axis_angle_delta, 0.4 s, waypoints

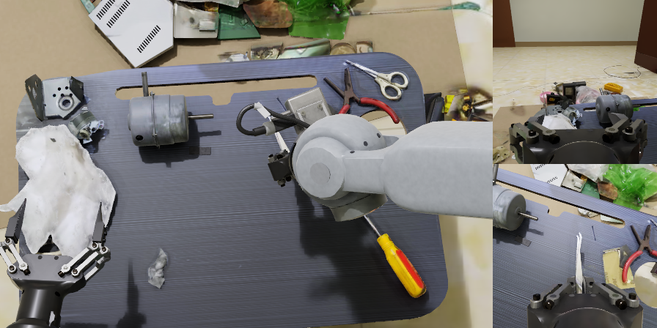R 468 -90 53, 30 10 -95, 32 -95 0, 11. L 412 213 114, 94 -14 -30, -14 -99 3, 97. Camera 161 -4 1137, 27 -2 -96, -8 -100 0

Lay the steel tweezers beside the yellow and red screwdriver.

right position: -8.8 -3.6 -0.4; rotation: -0.04 0.09 0.99 5.6; gripper: 0.0
